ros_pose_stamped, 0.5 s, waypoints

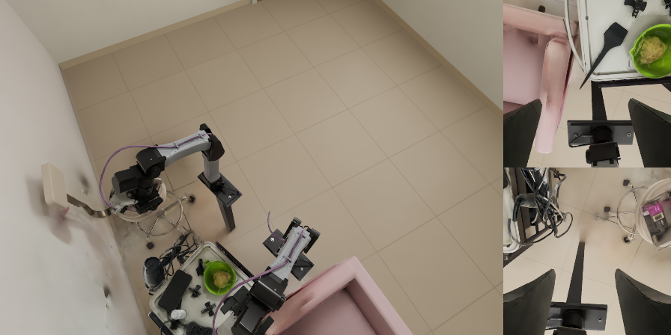R 289 -256 296, 51 3 -86, 6 -100 0, 60. L 276 277 310, 45 0 -89, 0 -100 -1, 87. Camera 246 259 1342, -30 -30 -91, -71 70 0
right_pose: {position: {x: 0.2886, y: -0.2558, z: 0.2956}, orientation: {x: -0.964, y: -0.031, z: -0.263, w: 0.006}}
right_gripper: {position: 0.0605}
left_pose: {position: {x: 0.2756, y: 0.2766, z: 0.3099}, orientation: {x: -0.973, y: 0.003, z: -0.230, w: 0.003}}
left_gripper: {position: 0.0870}

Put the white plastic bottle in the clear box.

right_pose: {position: {x: 0.3407, y: -0.0987, z: 0.2197}, orientation: {x: -0.860, y: -0.132, z: -0.481, w: 0.109}}
right_gripper: {position: 0.0600}
